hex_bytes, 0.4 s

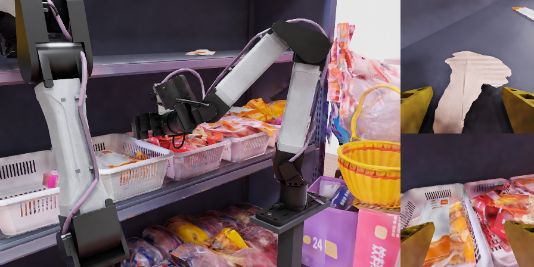R -119 241 1033, -48 28 83, 87 -1 50, 93. L -359 45 955, 22 45 87, 97 -2 -23, 94. Camera 412, 0 25 97, 100 0 0

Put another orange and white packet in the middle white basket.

890D5DB466167F58060097A684174A74D7D6841000
